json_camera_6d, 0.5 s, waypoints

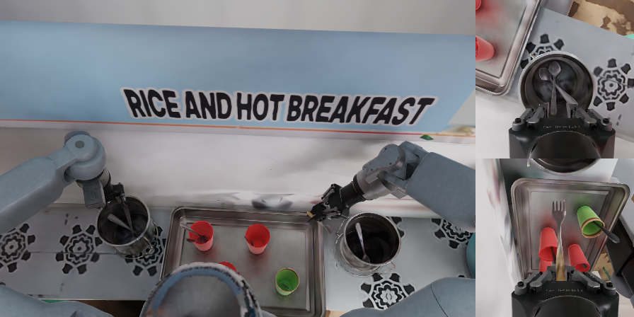R 193 157 1031, -57 50 65, 2 80 -60, 15. L -344 144 1113, 1 50 87, -96 26 -14, 31. Camera 1232, -1 -50 -87
{"right": {"position": [0.193, 0.157, 1.031], "rotation": [0.818, 0.335, 0.467, 0.017, 0.799, -0.602], "gripper": 0.015}, "left": {"position": [-0.344, 0.144, 1.113], "rotation": [0.294, 0.828, -0.478, -0.956, 0.260, -0.138], "gripper": 0.031}}

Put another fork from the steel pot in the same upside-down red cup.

{"right": {"position": [0.045, 0.142, 1.061], "rotation": [0.456, 0.610, 0.649, -0.124, 0.765, -0.632], "gripper": 0.000}, "left": {"position": [-0.344, 0.144, 1.113], "rotation": [0.294, 0.828, -0.478, -0.956, 0.260, -0.138], "gripper": 0.031}}
